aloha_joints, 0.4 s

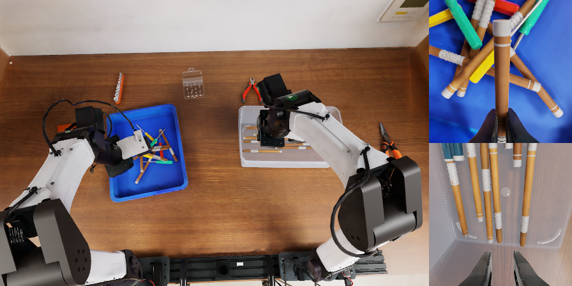R joints 18 106 78 -52 -1 110, 360 -132 93, 15 7 -99, -99 5 -15, 18. L joints 10 93 58 -46 11 75, 305 273 66, 16 -18 -97, -90 -43 -7, 8. Camera 67 30 794, 37 -2 -93, -3 -100 1
[0.180, 1.616, 1.014, -0.801, 0.197, 1.315, 0.08, 0.317, 1.845, 1.362, -0.915, -0.014, 1.926, 0.19]

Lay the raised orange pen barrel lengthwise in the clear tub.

[-0.013, 1.600, 1.180, -0.988, 0.185, 1.069, 0.00, 0.413, 1.584, 1.216, -0.784, 0.024, 1.891, 0.24]
